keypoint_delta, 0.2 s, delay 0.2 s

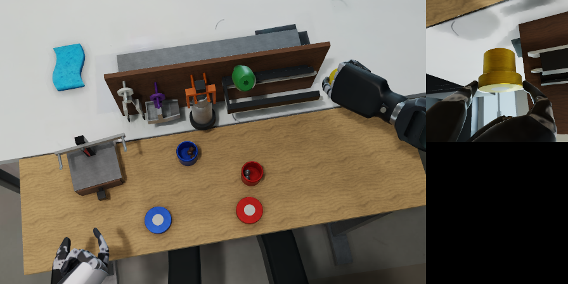R 274 882 416, 10 70 71, -98 -3 17, 56, tips 6 86 175, 8 159 188, -6 95 121, -25 98 124, -43 98 120. L -241 860 97, -32 34 88, 94 3 33, 43, tips 4 110 164, 5 175 168, 14 112 108, 34 115 106, 51 120 104. Camera 1021, 0 95 31, 100 0 0

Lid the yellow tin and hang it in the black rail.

R490504505458496509546499494t500500500i500500500 L500500500505500502494500498t500500500i500499500m500500500
